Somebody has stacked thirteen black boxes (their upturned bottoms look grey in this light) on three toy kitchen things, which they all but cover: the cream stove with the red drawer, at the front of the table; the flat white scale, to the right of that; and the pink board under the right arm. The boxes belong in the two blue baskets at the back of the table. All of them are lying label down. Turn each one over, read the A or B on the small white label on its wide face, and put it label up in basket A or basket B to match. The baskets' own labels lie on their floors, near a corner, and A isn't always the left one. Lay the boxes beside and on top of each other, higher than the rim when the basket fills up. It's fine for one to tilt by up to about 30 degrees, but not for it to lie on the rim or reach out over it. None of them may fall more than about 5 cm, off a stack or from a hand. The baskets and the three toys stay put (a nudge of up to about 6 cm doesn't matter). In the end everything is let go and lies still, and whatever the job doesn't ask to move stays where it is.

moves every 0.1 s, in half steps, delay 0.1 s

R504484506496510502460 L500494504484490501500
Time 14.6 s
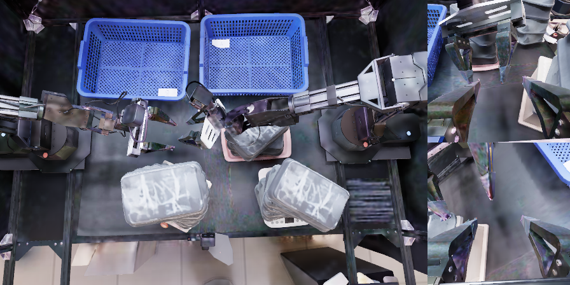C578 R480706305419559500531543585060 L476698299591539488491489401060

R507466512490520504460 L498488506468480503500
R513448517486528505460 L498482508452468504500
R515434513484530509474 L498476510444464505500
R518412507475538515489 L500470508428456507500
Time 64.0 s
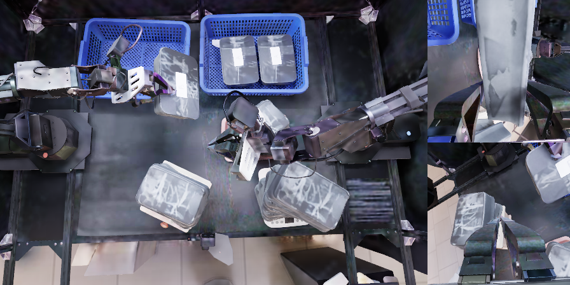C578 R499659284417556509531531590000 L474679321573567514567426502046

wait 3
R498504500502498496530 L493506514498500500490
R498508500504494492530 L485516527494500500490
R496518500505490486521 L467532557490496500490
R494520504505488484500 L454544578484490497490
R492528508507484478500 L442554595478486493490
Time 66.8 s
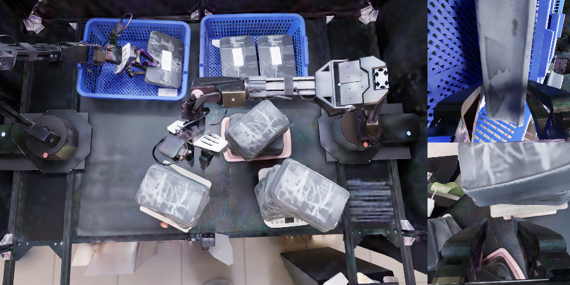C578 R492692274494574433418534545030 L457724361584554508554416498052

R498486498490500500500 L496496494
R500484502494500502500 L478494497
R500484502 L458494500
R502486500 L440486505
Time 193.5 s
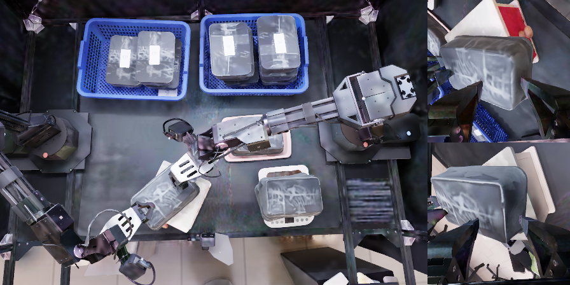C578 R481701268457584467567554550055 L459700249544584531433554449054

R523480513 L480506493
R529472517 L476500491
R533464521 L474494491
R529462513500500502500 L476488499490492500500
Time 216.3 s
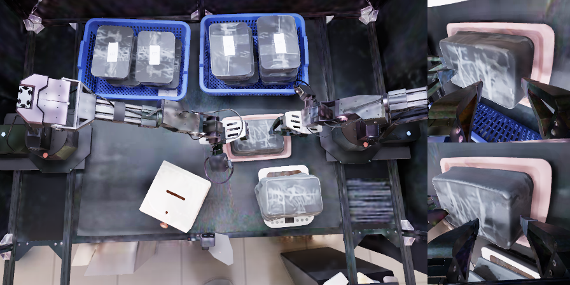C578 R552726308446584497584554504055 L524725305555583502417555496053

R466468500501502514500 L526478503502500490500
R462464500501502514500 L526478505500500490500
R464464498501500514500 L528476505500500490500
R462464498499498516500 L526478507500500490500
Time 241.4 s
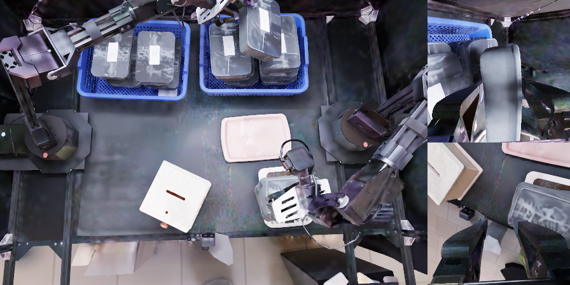C578 R540683256464592515590530531031 L527677379581554523555417500048

R584564414495532472500 L508526502
R586566420499532472500 L504522498
R585568436509524474500 L500516494
R582568450517516477500 L498508496
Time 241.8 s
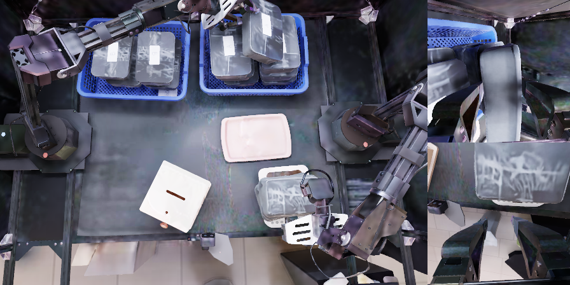C578 R555695242483597517598516510031 L529685381582553524554416500048

R567562475525508481500 L498498492
R554552490527500483500 L496498492
R538540502525498487500 L494496492500500500514
R530532507523498489500 L494494492500500500512
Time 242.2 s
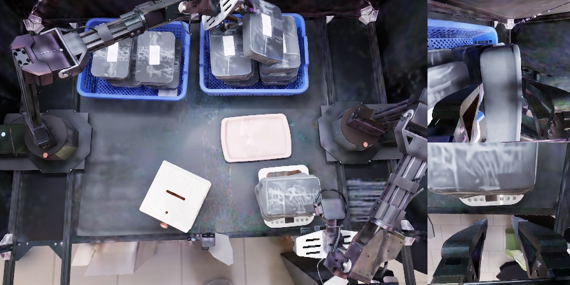C578 R566706237494595530600504507031 L530686381582552524553415500048

R518516505514500493500 L494496492498500500510
R508508502508500496500 L494490490
L482486491
L470484491
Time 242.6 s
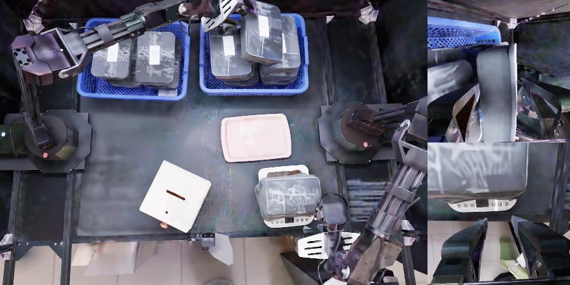C578 R569709238497593536600500508031 L529688381581553524554416501059

L452470498
L442460503
L443438513
L451428516
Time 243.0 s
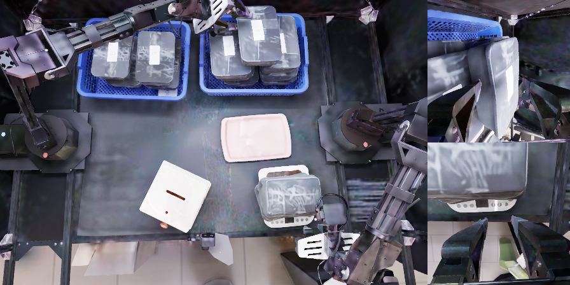C578 R569709238497593537600500507031 L522685378582553523554416500059

L464432508
L472444507
L482464509
L489472512
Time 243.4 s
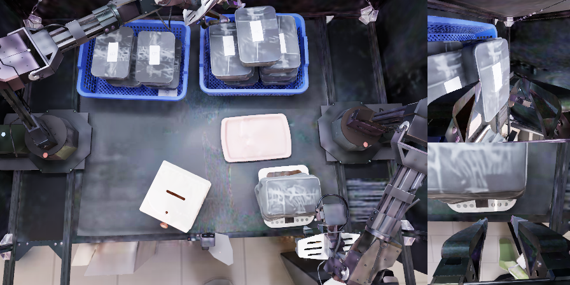C578 R569709238498593537600500507031 L517677378582553523554416501059

L494478510
L494480510
L493478512
L493478512
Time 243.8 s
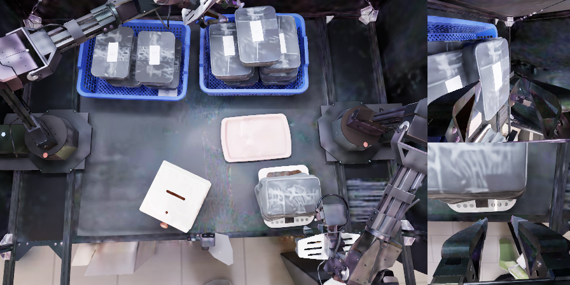C578 R569709238498593537600500507031 L517676379582553523555416501059

L496482508
L498492506
L500494500
L502496500
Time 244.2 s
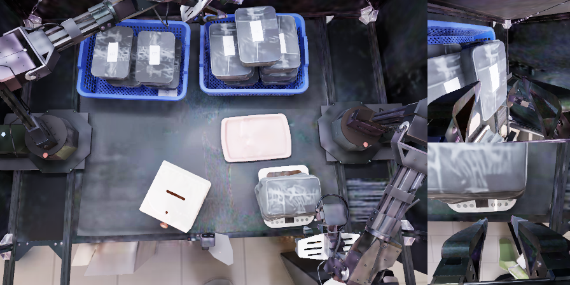C578 R569709238498593537600500507031 L516674380582552524554416500059

hold
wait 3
L501504480488498499500
L502510460474498499500
L508520420452496498500
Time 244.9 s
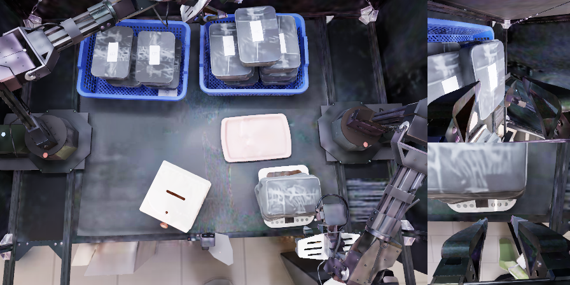C578 R569709238498593537600500507031 L516673379582552523552415505059

L511534388434496499500
L516542357418494502500
L519546343408492504500
L525550341402486506500
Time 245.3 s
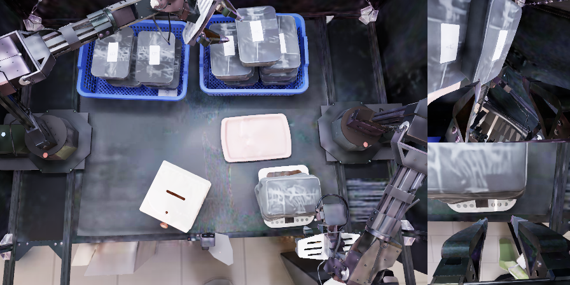C578 R569709238498593537600500507031 L518676362583556505549424543059

L533552343399482510500
L539554346397478513500
L543566346393478519500
L546578356391478525500
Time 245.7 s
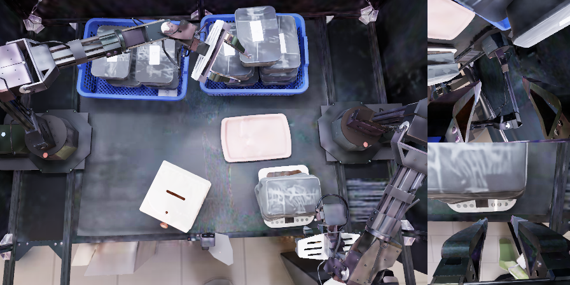C578 R569709238498593537600500507031 L524680336582553480542466584059

L548582366391478531500
L550584372392482535500
L553580378392486535500
L555574380390490537500
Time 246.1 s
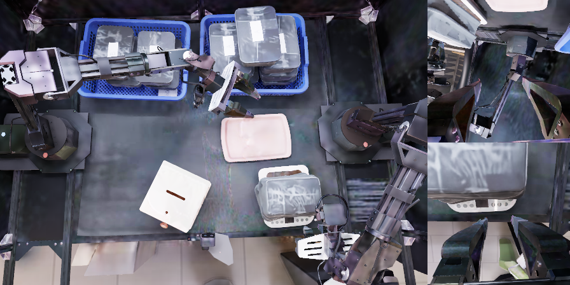C578 R569709238498593537600500507031 L533691314578546458529533590059

L555574382390494539500
L553572388394500539500
L551566390398504537500
L540554412414506532500
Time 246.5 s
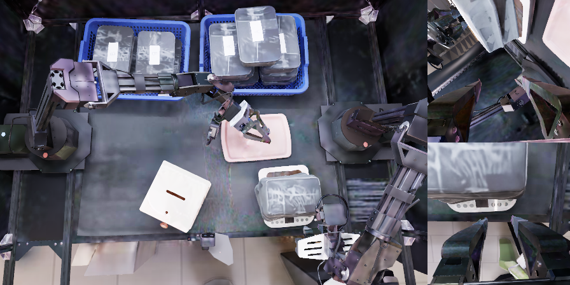C578 R569709238498593537600500507031 L543702296571528436512585551059

L529546425429508527500
L520532445445508520500
L516530455455508516500
L507520468473506511500
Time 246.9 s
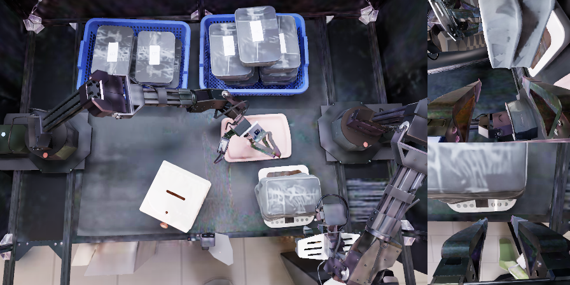C578 R569709238498593537600500507031 L549709285566511426500599514059

L501512478486504507500
L499508488492502506500
L497508488492502504500
L497510488492502504500
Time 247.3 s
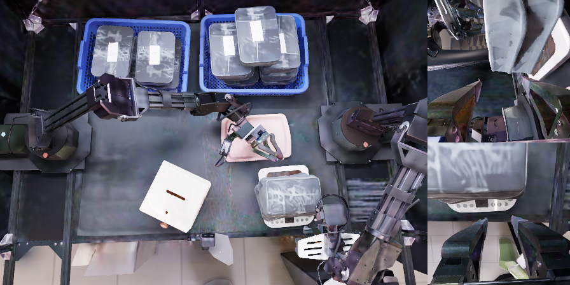C578 R569709238498593537600500507031 L550710284565507424498600508059

L497512488494502506500
L496508490496502504500
L496508490
L498502498
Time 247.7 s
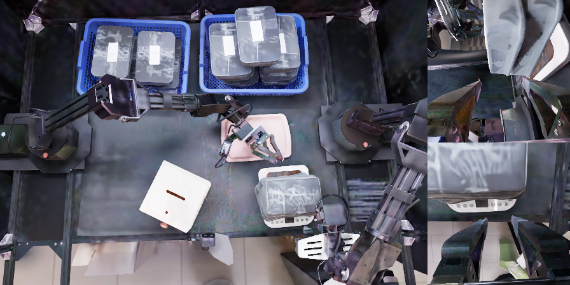C578 R569709238498593537600500507031 L550711283564507424497600506059

hold
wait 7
L498504500
hold
hold
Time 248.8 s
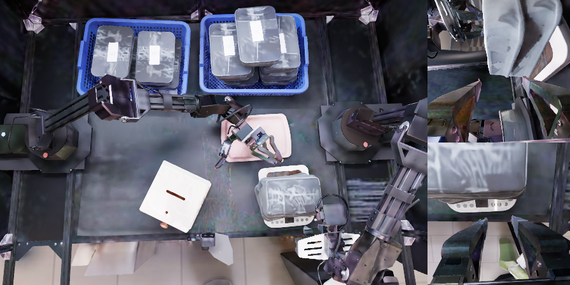C578 R569709238498593537600500507031 L550711282564506424496600505059

hold
hold
R500500500500500500469 L508500494
R500500500500500500469 L515500485
R500500500500500500484 L521506471500502500500
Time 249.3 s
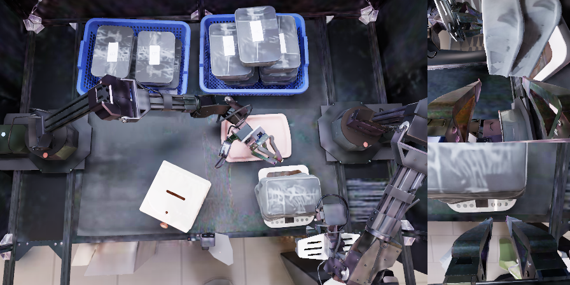C578 R569709238498593537600500507009 L550711282564507424496600505059

L528506463
L528500461500504498500
L526498465
L521496475502504498500
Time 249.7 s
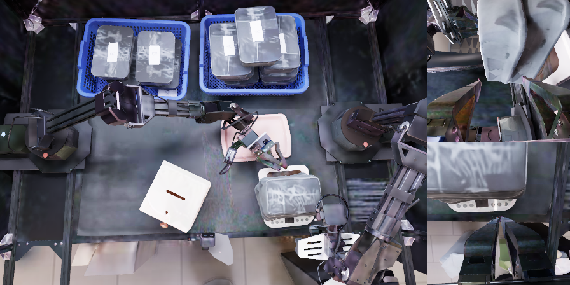C578 R569709238498593537600500507000 L554713277563506423496600505059

L517496483
R506502506500494500500 L510498490
R507504514500488500500 L506498494
R515506521500480500500 L504496494
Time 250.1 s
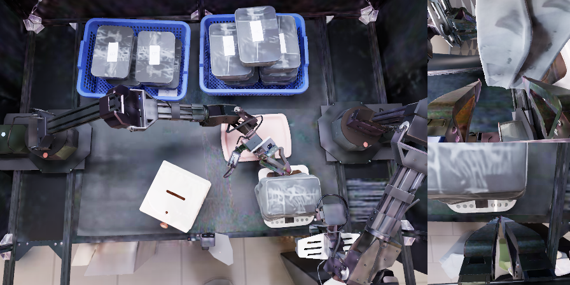C578 R570710239497593538600499508000 L556713274563507422496600505059

R519502523498476500500 L504494494
R517502527498476502500 L504498498
R515504529498478502500 L502496496
R512502535498488500500 L502498496
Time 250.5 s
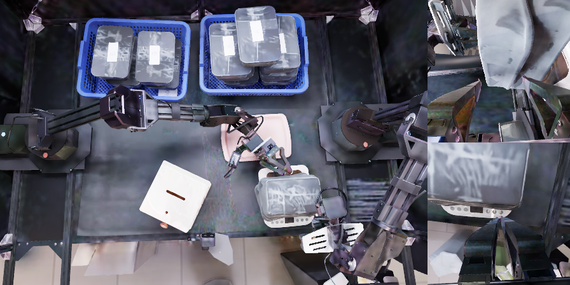C578 R572711243493593537598499521000 L556712274562507422496600506059

R512500539498494500500
R514498539
R512498541
R510500542
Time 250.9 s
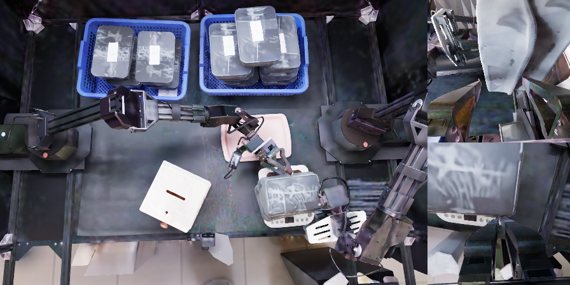C578 R574711249491593536597499525000 L556712274562507422497600506059

R506500544
R502500546
R500500546
R498500542 L500496500
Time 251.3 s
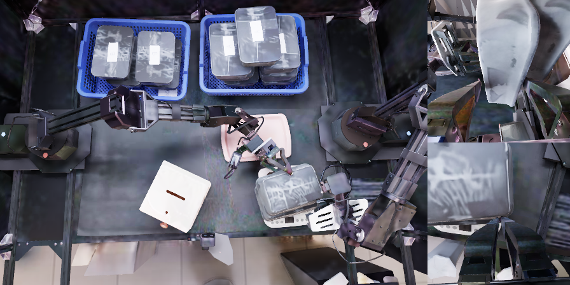C578 R576711256491593536597500525000 L556712274562507422496600506059

R498502538
R499502524
R497502512
R498502506
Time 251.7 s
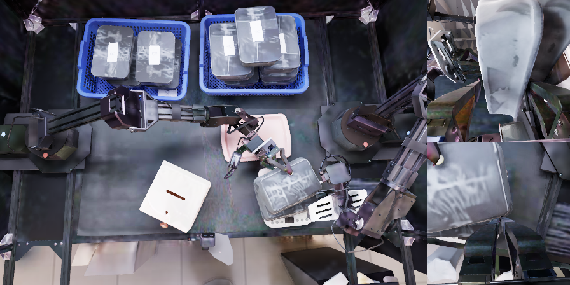C578 R576711261491593535597500525000 L556712274562507422496600506059

R498502504
R500502504 L500498502500500500460
R498502504 L500498500500500500460
R500502504 L500500502500500500460
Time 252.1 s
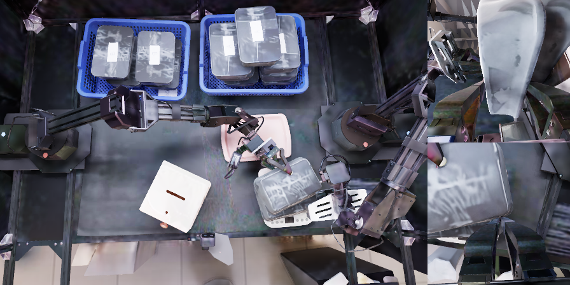C578 R576711261491593535597500525000 L557712274562506422497600505046

L500500500500500500460
L498502498500502500460
hold
hold
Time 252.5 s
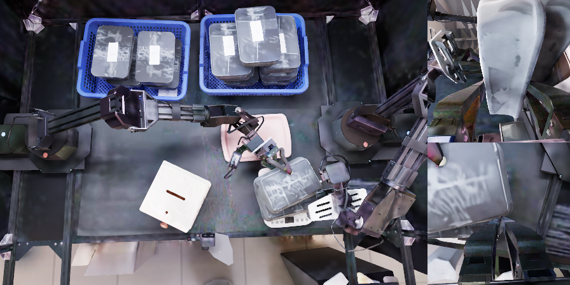C578 R576711261491593535597500526000 L557712274562506422497600506046

hold
hold
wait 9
R504494490 L494486508
R511490478 L487470515
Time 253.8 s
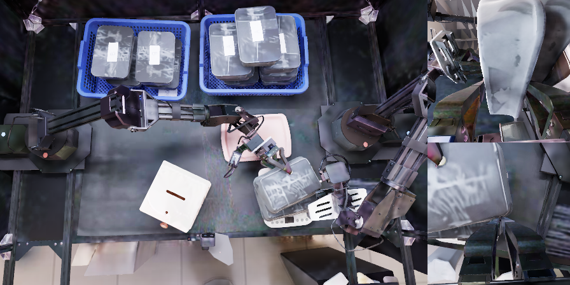C578 R576711261491593536597500526000 L556712274562506422497600505046

R518478463498496502500 L469446533512500495490
R522468445496494504500 L456418554523498485490
R497446468491470514500 L440392581548496466490
R468428497489446524500 L428382597568496451490
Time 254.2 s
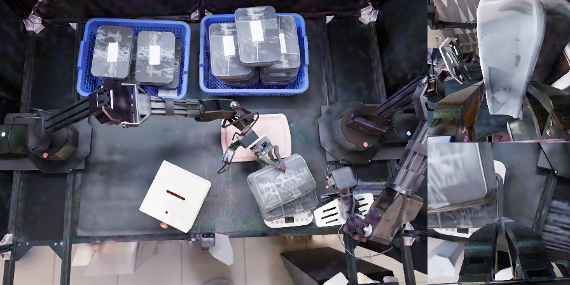C578 R578707258488593536596501529000 L550706277561511421502599516046

R443414525490432534500 L418386598583500444490
R434416545496428540500 L414392590589504440490
R430420553504430542500 L412406580591508442490
R428418553508432546500 L413410576593510442490
